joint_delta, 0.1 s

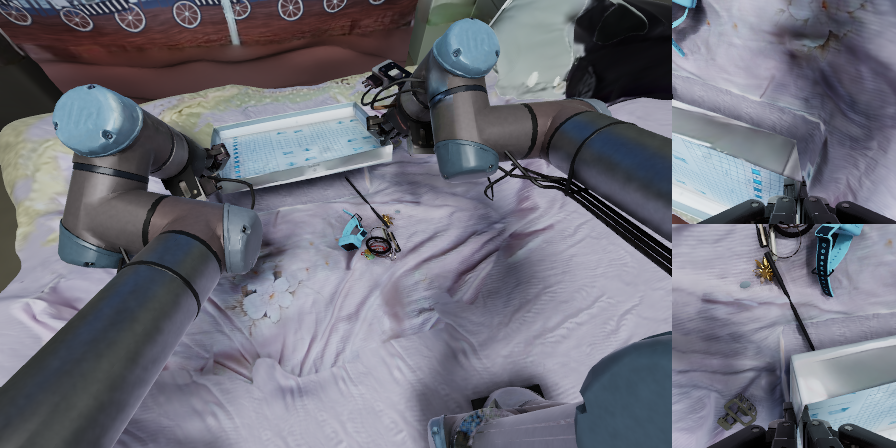R joints 84 -80 113 -140 -80 2, 595 -165 198, 33 14 -93, 8 98 17, 5. L joints 68 -86 118 -144 -89 -37, 567 196 218, 36 -12 -92, -22 95 -21, 4. Camera 162 36 785, 40 -9 -91, -21 -98 0

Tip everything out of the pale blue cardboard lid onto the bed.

R502526510428506504495 L504525513430513510496
